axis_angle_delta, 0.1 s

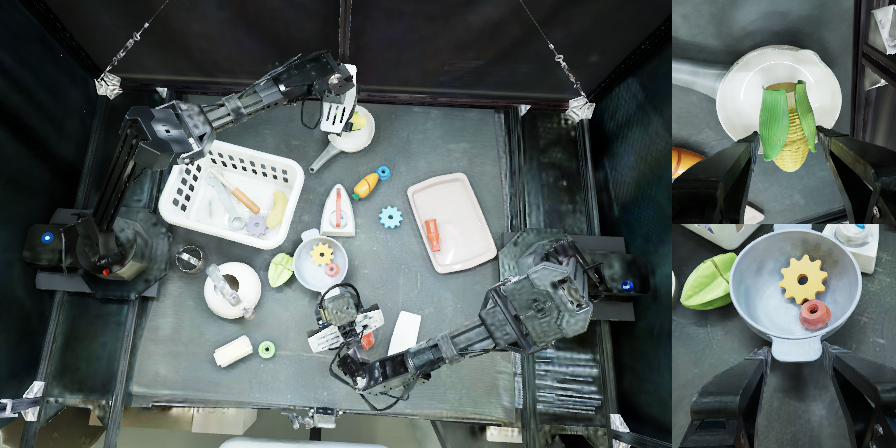R -74 -2 51, 74 34 -59, 41 -91 -1, 39. L 329 -20 77, 12 -17 -98, 97 -17 15, 44. Camera -164 -11 962, 26 1 -97, 5 -100 0

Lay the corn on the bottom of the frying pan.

right rotation: -0.85 -0.13 -0.50 0.1; gripper: 3.2
left position: -0.1 0.1 -2.0; rotation: 0.82 0.37 -0.44 0.9; gripper: 3.7
